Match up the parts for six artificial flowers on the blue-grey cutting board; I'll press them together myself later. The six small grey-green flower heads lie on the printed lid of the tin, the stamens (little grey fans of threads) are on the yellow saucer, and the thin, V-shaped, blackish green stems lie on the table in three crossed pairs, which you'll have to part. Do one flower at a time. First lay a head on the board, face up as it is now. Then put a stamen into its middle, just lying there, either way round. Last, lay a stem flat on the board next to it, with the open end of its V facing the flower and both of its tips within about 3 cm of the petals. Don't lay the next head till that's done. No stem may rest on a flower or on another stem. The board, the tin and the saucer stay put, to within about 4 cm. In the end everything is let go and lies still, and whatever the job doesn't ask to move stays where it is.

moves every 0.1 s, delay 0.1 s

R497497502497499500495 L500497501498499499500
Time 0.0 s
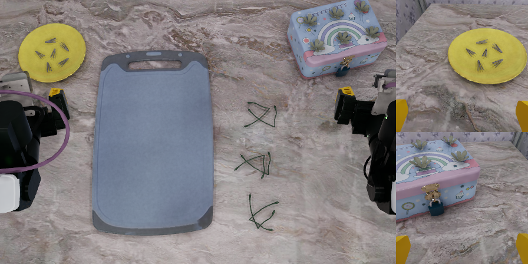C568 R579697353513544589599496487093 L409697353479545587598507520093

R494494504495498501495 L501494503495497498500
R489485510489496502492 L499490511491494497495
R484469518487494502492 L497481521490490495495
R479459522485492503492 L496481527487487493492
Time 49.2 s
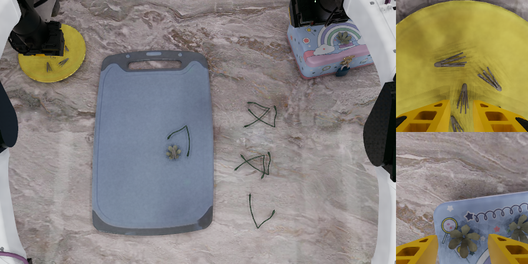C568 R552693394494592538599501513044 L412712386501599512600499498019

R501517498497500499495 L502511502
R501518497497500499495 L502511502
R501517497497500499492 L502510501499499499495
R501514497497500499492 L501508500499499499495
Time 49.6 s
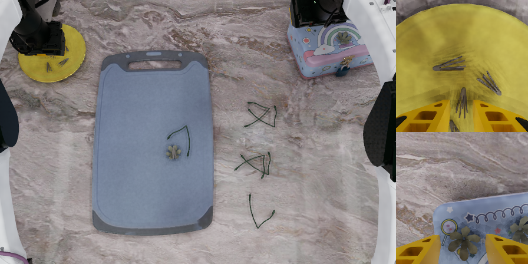C568 R552694393494593537599501513038 L412713387501599513600499499018

R501509499498500500492 L500504500500500500492
R501507500499500500492 L499503500500500500493
R501507500499500500492 L498503499500500500495
R501507500498500500492 L499503499499500500495
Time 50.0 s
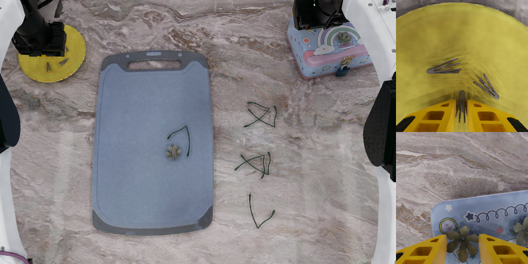C568 R552695393494593537599501513026 L413714387501599513600499499010

R501499497498500499492 L499503499499500500495
R501490495498500499492 L500503499499500500495
R498476490498497499492 L499496497499500500506
R494462485498494499493 L500488496
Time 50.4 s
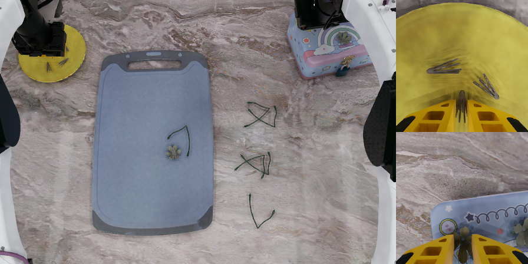C568 R552695393494593537599501513014 L413714387501599513600499499009

R492457484499493500495 L500484495
R480459479499491500495 L501470492
R470461474499490500495 L501456490
R464461473500489500500 L501447488
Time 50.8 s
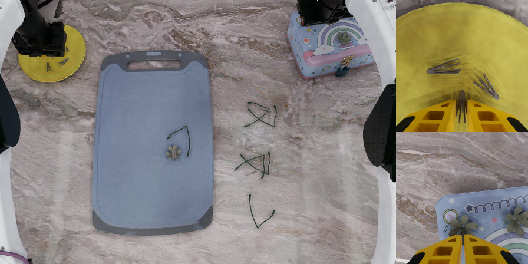C568 R551691391494594534599500515001 L413714386501599512600499499010

R456462473502488500500 L500442490
R455466474503488501500 L500439492504500500500
R456474473503489501500 L501438492504500500500
R457484473502490500506 L501443493505500500500
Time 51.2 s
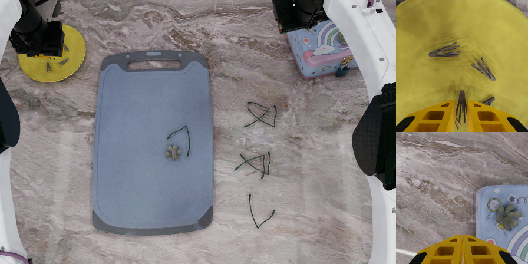C568 R538687385491594533597500525000 L413710384501600508600499499010

R456489476502490501500 L500447496505500500500
R455489481504490502500 L500452497505500500500
R456488483505491502500 L500455497505500501500
R456487484506492503500 L500457498505500501500
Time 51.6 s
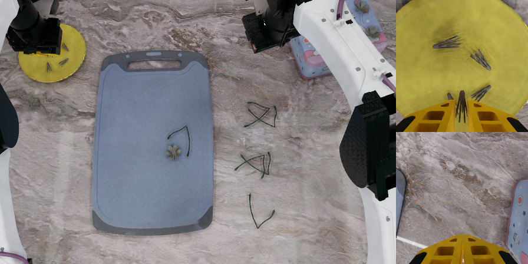C568 R525691378489595528593500536000 L413707383501600508600499499010

R455485484506492503500 L500458498505500500500
R469481490506495503500 L500460499506500500500
R469481490506495503500 L500467499505500500500
R468486489506495503500 L499480499503500500500
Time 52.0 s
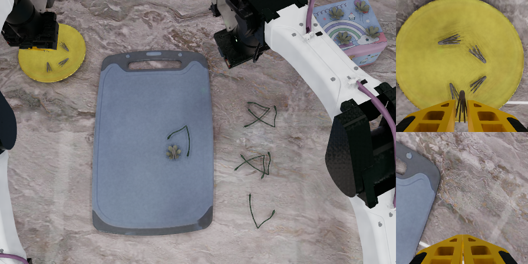C568 R512694373486595528590501544000 L413699383501599511600499499010

R462491485505494502500 L499496499
R469489487504495502500 L499507499
R466490488504494502500 L499509499
R467495489504495501500 L499509499
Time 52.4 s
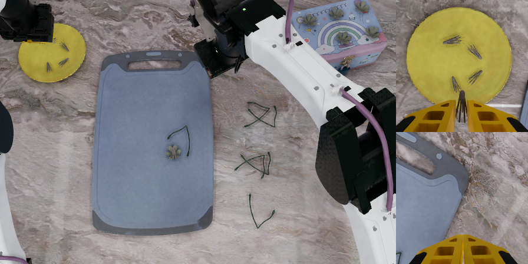C568 R502695369482594528587502550000 L413694383501599514600499499010

R461499487503494501500 L499508500
R469500491503495500500 L499508500
R467508492502494500500 L499508500
R467514495503494500500 L499508500
